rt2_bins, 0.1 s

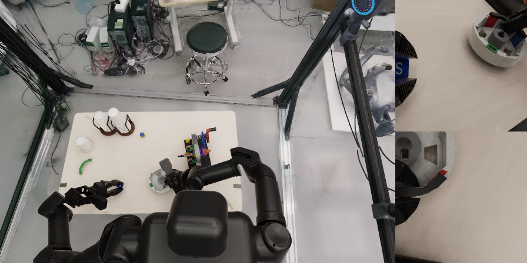R 319 146 22, 43 26 -87, 52 -85 0, 14. L 251 412 25, 33 -60 -73, -81 22 -54, 27. Camera 48 -5 1288, 38 0 -93, 0 -100 -1

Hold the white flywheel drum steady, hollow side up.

0 128 128 128 128 128 128 255 127 128 128 141 107 100 255
